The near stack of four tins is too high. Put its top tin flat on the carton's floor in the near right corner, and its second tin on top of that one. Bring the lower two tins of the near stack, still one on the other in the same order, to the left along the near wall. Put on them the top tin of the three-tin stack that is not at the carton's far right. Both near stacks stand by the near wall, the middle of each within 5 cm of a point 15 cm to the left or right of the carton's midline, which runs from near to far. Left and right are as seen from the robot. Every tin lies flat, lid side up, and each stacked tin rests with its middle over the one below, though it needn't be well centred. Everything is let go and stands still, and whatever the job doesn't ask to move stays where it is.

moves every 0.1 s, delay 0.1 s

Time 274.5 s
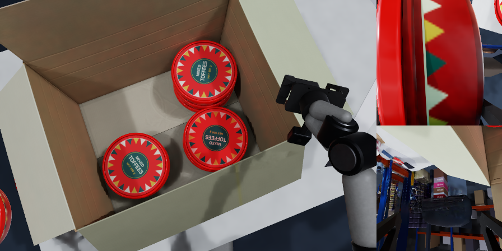C580 R572685310517571568403501523089e577656194 L347754214467512594511599492061e439771147

L519452519503513505490
L524454520503514505490
L526456521503514505490
L530459523502515504490
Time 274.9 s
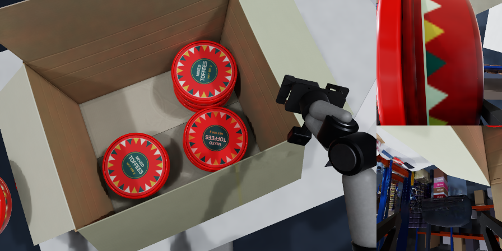C580 R572685310517571568403501523089e577656194 L355735222485504599506600497061e432766145

L531461524501515504490
L532464524500514503490e483490507
L532466524500514503490e484491510
L533467525500514502490
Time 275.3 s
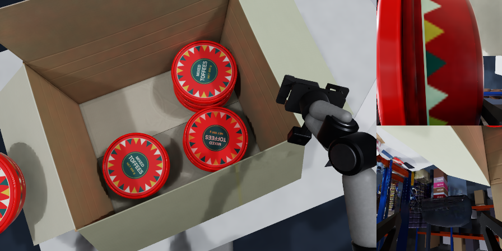C580 R572685310517571568403501523089e577656194 L369719233507501600501600499061e425761146

L535467526499514503490
L533475523498512503490
L528482520497509503490
L524486517496508502490
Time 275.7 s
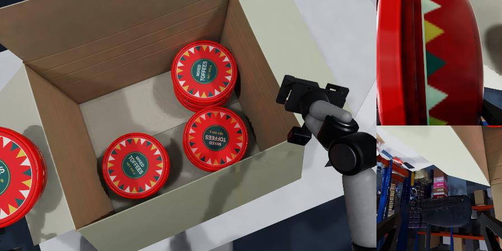C580 R572685310517571568403501523089e577656194 L383708243527502596497600498061e418756149

L525490517495508503490
L528491518495508504490e490493513
L528492518494508504490e490493515
L513493510497504502490
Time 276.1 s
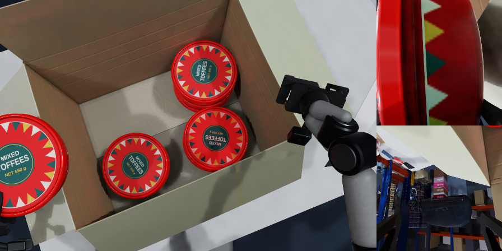C580 R572685310517571568403501523089e577656194 L397704252541512590492599490061e413752152

L513494510497503503490
L520498514495505503490
L528499518493507505490
L518496510496504504490
